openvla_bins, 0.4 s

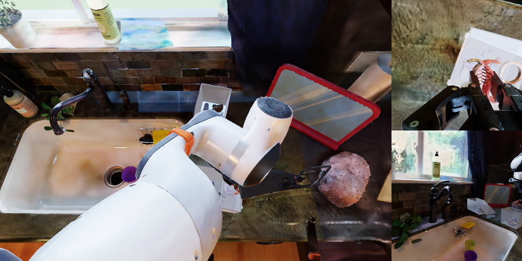R 135 167 694, -4 62 78, -98 12 -15, 20. Camera 850, -1 -47 -88

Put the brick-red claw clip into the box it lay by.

89 122 130 144 110 96 0
